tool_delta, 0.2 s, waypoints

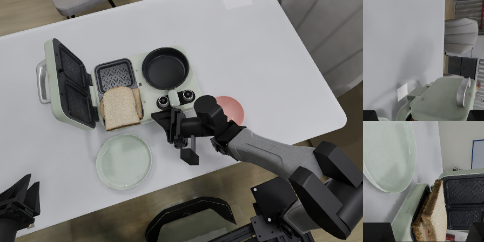R -80 637 227, -95 31 1, -31 -95 8, 27. L -361 546 30, -29 47 83, -12 -88 45, 32. Camera 744, -1 95 32, 100 1 0

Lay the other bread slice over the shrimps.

R517553435493501491501 L500500500500500500499
